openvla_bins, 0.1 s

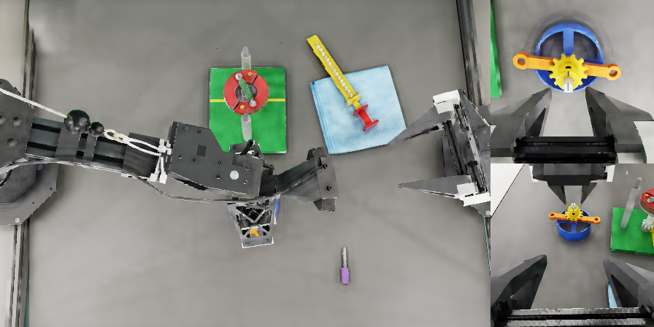R 224 -1 609, -89 25 39, -18 -96 20, 54. L 10 62 711, 4 20 98, 13 97 -21, 32. Camera 805, -3 -20 -98

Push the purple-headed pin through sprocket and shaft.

128 128 128 128 128 128 224 128 128 128 128 128 128 128
